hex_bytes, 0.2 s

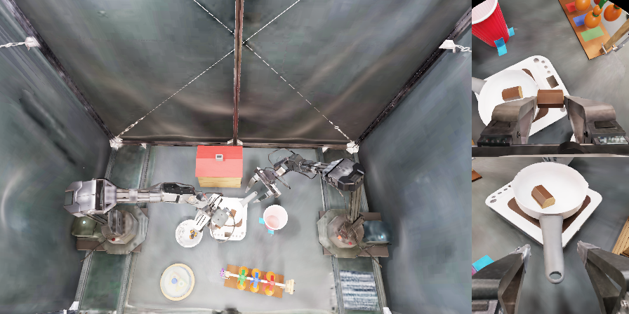R 90 1163 370, -73 43 -54, -59 0 81, 50. L -48 1109 238, 43 86 -27, -54 0 -84, 35. Camera 1233, 2 90 43, 100 -2 0

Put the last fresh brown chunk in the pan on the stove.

80080080080080080045F7DB6A77F388681071AB4A
